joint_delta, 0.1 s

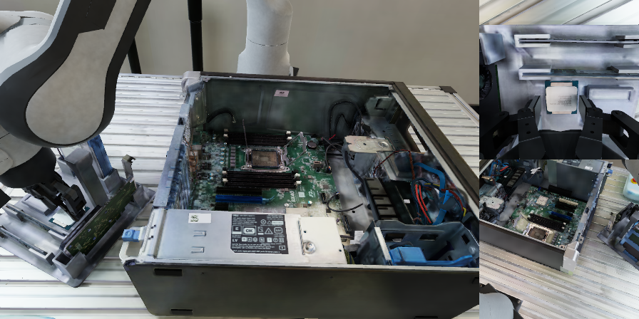R joints 12 42 -33 -109 30 136 -79, 561 -205 33, -10 1 -99, -8 -100 -1, 48. Camera 753 162 459, -69 -19 -70, -32 95 5

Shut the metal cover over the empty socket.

R513468482493477477513501
